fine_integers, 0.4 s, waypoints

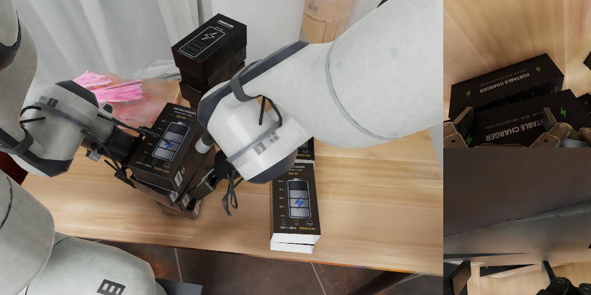R 298 214 100, -6 64 -76, 91 -28 -31, 88. L 333 321 93, 5 -64 -77, 91 -28 30, 88. Camera -47 51 780, 55 15 -82, 16 -98 -8
29827,21433,9988,-20750,-13721,-4322,8780,33338,32106,9313,20796,13803,-4387,8780

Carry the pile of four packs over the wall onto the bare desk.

32281,24070,11035,-19477,-14584,-4081,8780,33072,28557,10498,19452,14651,-4402,8780
